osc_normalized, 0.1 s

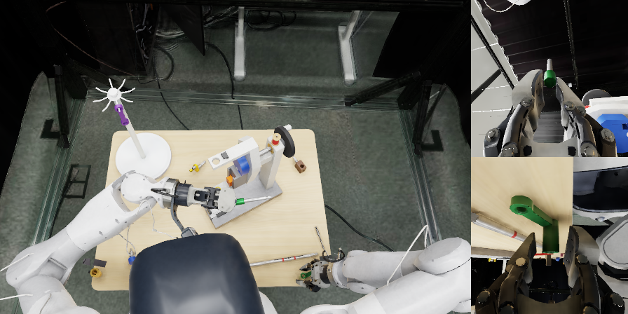R 195 -291 25, 8 49 -87, -99 17 1, 36. L 320 -64 396, -18 -98 8, 22 -12 -97, 14. Camera 17 -44 1255, 44 -3 -90, -1 -100 2

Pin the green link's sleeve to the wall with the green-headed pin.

[0.000, 0.000, 0.000, 0.000, 0.000, 0.000, 0.50, 0.000, 0.000, 0.000, 0.000, 0.000, 0.000, 1.00]
